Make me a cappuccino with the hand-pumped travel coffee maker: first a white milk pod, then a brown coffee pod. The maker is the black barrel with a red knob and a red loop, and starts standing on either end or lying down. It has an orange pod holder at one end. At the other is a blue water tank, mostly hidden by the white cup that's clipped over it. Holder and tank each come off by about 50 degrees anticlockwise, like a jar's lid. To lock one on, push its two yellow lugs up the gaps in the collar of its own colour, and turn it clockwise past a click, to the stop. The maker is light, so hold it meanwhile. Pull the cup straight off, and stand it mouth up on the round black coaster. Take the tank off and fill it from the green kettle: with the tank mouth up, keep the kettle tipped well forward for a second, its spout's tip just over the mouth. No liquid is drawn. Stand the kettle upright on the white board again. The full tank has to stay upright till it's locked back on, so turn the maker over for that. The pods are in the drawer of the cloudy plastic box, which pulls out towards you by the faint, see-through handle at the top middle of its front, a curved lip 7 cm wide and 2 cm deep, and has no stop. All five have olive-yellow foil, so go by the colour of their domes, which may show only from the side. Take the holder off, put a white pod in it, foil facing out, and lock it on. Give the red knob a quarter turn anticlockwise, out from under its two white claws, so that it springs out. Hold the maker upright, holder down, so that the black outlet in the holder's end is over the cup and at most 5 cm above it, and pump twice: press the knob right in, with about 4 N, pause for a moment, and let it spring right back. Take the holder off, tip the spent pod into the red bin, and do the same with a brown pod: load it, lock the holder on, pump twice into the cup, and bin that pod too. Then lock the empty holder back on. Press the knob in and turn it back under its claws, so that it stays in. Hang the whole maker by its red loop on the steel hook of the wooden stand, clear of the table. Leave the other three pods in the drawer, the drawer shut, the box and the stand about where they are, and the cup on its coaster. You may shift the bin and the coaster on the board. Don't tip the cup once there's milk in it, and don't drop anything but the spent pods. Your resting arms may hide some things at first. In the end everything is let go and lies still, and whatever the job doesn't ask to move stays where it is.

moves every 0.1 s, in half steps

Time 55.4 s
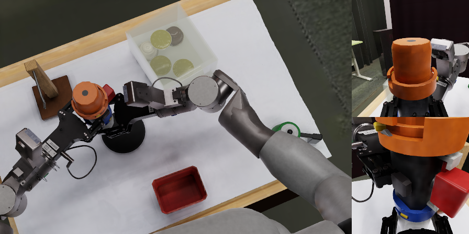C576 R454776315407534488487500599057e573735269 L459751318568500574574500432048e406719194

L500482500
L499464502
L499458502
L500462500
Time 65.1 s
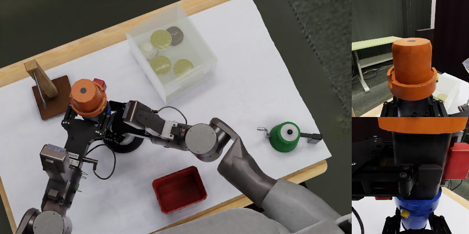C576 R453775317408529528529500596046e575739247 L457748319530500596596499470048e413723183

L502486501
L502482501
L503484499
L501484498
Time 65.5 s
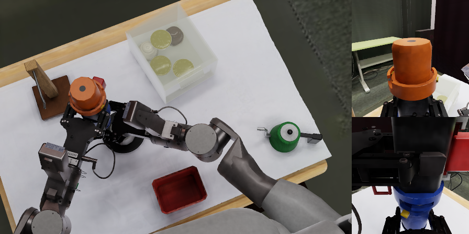C576 R453775317408529528529500596046e575739247 L457745319530500596596499470048e412722183

L503486499
Re507498509 L502490501
Re507498509 L502496501
hold
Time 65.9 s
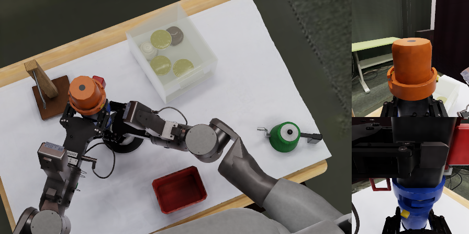C576 R454775317409529528530500596046e576739247 L457744319530500596596499470048e411721183

hold
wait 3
R527510501500508500490
R556520503500516500490
R571532497498518499490
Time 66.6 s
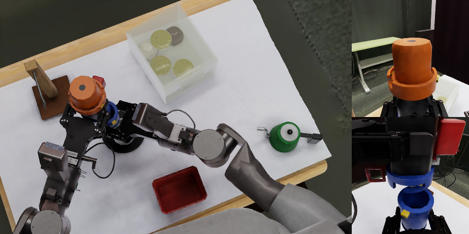C576 R460776318411528535536499593046e579738244 L457744319530500596596500470048e411721183

R571534497498518499490
R573532498498518499490
R573532498498518499490
R573532498499518497490
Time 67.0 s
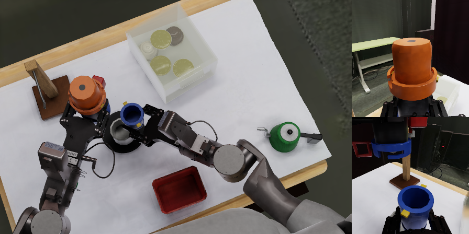C576 R474782318416528547548500588046e586736236 L457744319530500596596500470048e411721183

R571532497497518497490
R570530499498518499490
R570530499498518499490
R573534498497518497490
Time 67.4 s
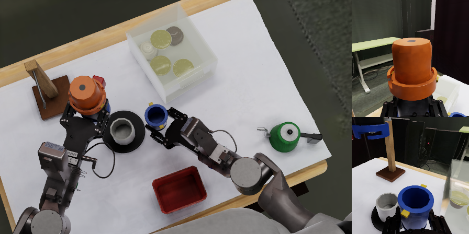C576 R486786319422528556558500581046e589733230 L457744319530500596596500470048e411721183

R573534498499518497490
R573534498498518499490
R573534496496518499490
R573534498499518497490
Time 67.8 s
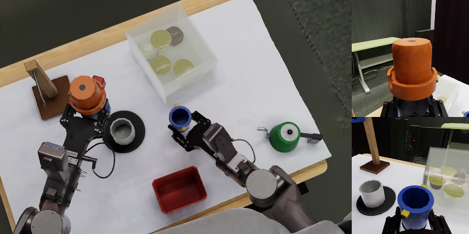C576 R502791320431528567569500572046e593730224 L457744319530500596596500470048e411721183

R571534497499518497490
R565532497496516499490
R552526497498514499490
R543522498498510499490
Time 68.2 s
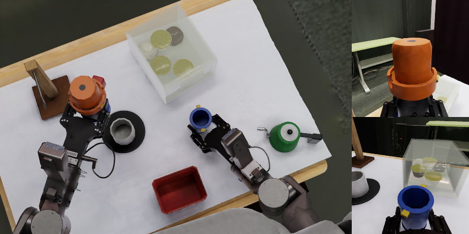C576 R514796320439528574577500564046e594729221 L457744319530500596596500470048e411721183

R523516495
R514520496501502498490
R511524498501502498490
R509526499
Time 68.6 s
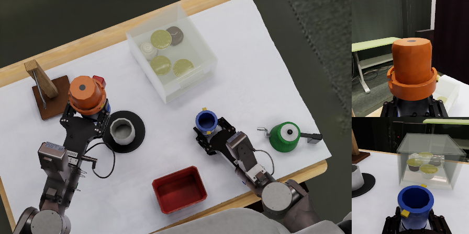C576 R517800320440529575578500563046e593729221 L457744319530500596596500470048e411721183

R506518500500502500490
R504516499
R504516499498502499490
R504514499
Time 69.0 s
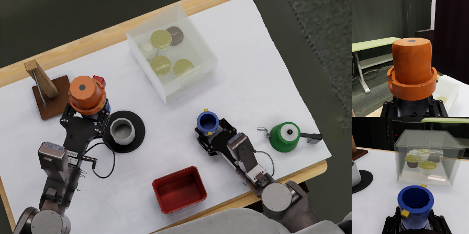C576 R518803320441529575579500562046e592730222 L457744319530500596596500470048e411721183

R503512499
R502512501
R500508500500502500519
R501506498500502500519
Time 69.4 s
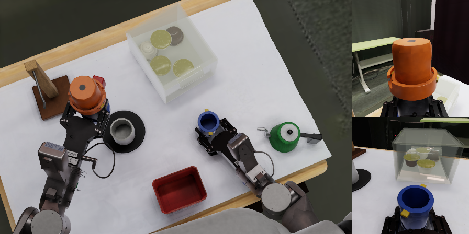C576 R518804320442529576579500561055e591730223 L457744319530500596596500470048e411721183

R499504496500500500514
R499504497
hold
hold
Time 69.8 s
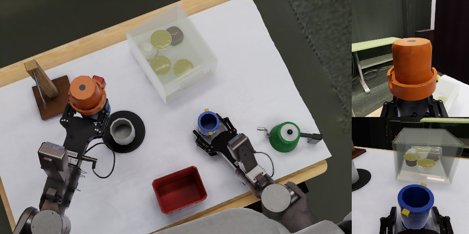C576 R518805320442529576579500561063e591730222 L457744319530500596596500470048e411721183

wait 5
R517488476498498499506
R533478454498498499506
R541480449
R529468453499490497488
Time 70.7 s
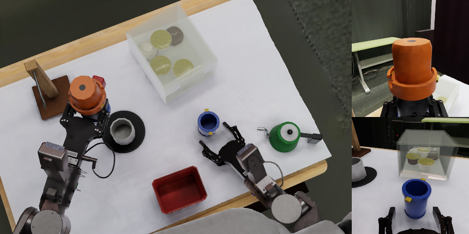C576 R523800312440529574578500563066e597725217 L457744319530500596596500470048e411721183

R521454459498482495487
R522450467496480492478
R523450470496478494485
R543456479498478495486
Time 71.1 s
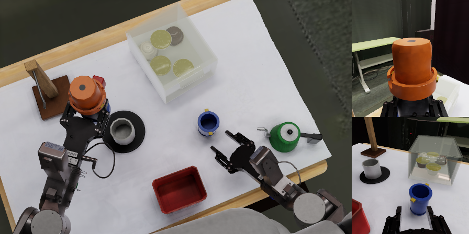C576 R527790306431533564568499574043e609715216 L457744319530500596596500470048e411721183

R560466487498478493493
R572478495498482493500
R574484500498484493500
R569490503498486493500
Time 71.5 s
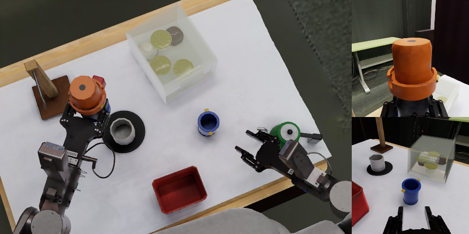C576 R540785305424536554558498582038e621705221 L457744319530500596596500470048e411721183

R568492505498486495500
R573496504498486495500
R578496508498486493500
R547500504498492495500
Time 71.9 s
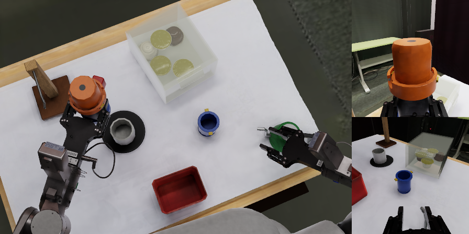C576 R552784306420539547550498587038e627698227 L457744319530500596596500470048e411721183

R547498504498492495500
R561494502497488497500
R577494510498486493500
R547500506499492496500
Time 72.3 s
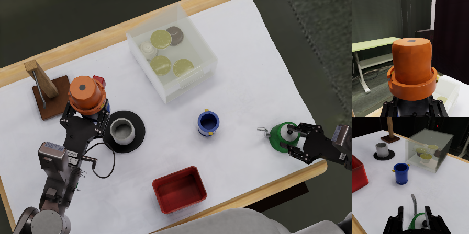C576 R564783307418541540543498590038e630693233 L457744319530500596596500470048e411721183

R547500506499490496500
R561500502498486495500
R574500513498486493500
R571514508498484495500
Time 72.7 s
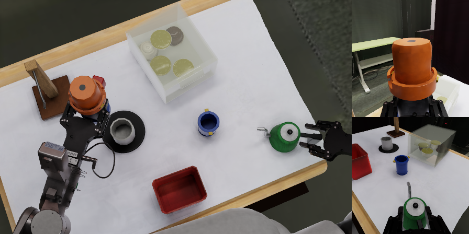C576 R576783307415544530533499594038e632691238 L457744319530500596596500470048e411721183

R567524509498482493500
R558524510498484493500
R541524510499486496500
R527528507499488496500
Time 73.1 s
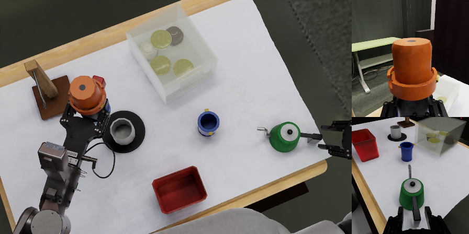C576 R587788307414548519521500598038e631695246 L457744319530500596596500470048e411721183

R518526508501492498500
R514520507501494498500
R513516506501496498500
R511512506500494500500
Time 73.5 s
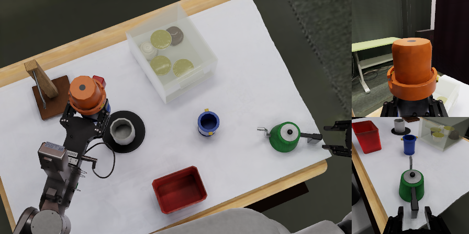C576 R590792307414549514516500599038e628700249 L457744319530500596596500470048e411721183

R508512503
R506510506501498498500e497502522
R508510503501496498500e498498523
R510510501499494497500
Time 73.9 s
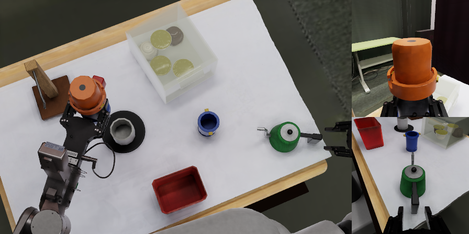C576 R591795307414550511513500599038e627702253 L457744319530500596596500470048e411721183

R505506504
R502500505
hold
hold
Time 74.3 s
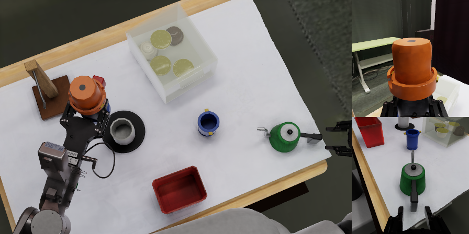C576 R592795308414550510512500599038e626703254 L457744319530500596596500470048e411721183

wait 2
R484508503
R473514503
R471512505
R477510505
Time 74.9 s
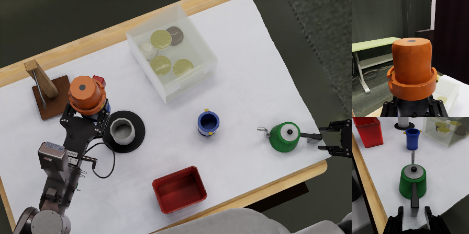C576 R588798308414550511512500599038e626704254 L457744319530500596596500470048e411721183

R482508504
R484508503
R484506503e500496511
R489504502e502494511
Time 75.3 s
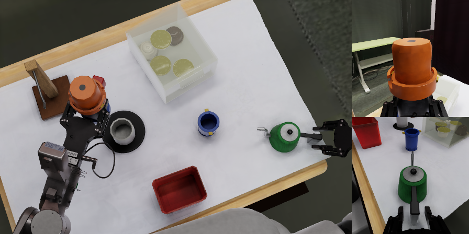C576 R585799309414550511513500599038e625705254 L457744319530500596596500470048e411721183

R491504501
R489506502
R491504501
R496502501500500500461
